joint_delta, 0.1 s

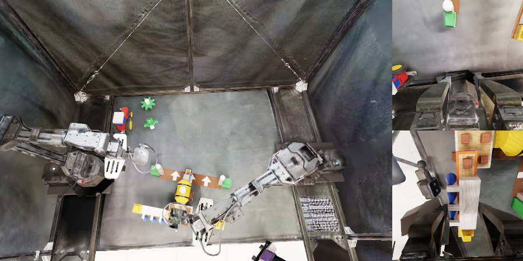R joints 28 33 -29 -1 86 44, -240 -16 130, 0 0 -100, 97 -24 0, 46. L joints -8 -29 30 0 88 -3, -22 271 216, 0 0 -100, -99 11 0, 37. Camera -276 10 1033, 42 -2 -91, -5 -100 0

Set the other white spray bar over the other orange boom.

R500505498501500499455 L500500500500500500501
